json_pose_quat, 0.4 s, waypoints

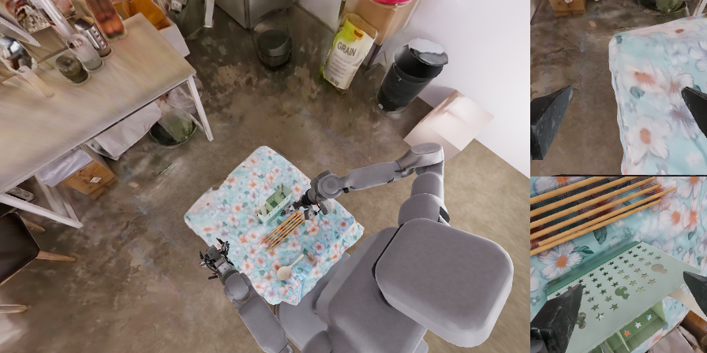R 368 -130 170, 30 38 -87, 25 86 46, 85. L 535 228 151, 80 -9 -59, -14 -99 -4, 88. Camera 216 200 1392, 26 -29 -92, -74 -67 0
{"right": {"position": [0.368, -0.130, 0.170], "rotation": [0.122, 0.156, 0.955, 0.219], "gripper": 0.085}, "left": {"position": [0.535, 0.228, 0.151], "rotation": [0.013, 0.888, -0.070, 0.453], "gripper": 0.088}}

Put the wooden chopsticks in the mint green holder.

{"right": {"position": [0.345, -0.159, 0.127], "rotation": [0.007, 0.355, 0.908, 0.221], "gripper": 0.086}}
